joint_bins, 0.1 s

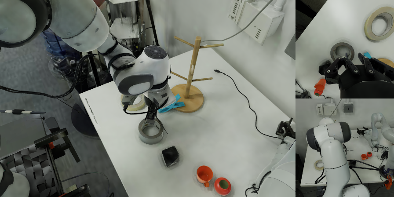R joints 19 34 -11 -122 15 155 36, 562 57 63, -1 0 -100, 65 76 0, 47. Camera 288 -407 865, 29 55 -78, 88 -47 0

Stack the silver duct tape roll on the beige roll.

127 130 129 129 128 129 128 135
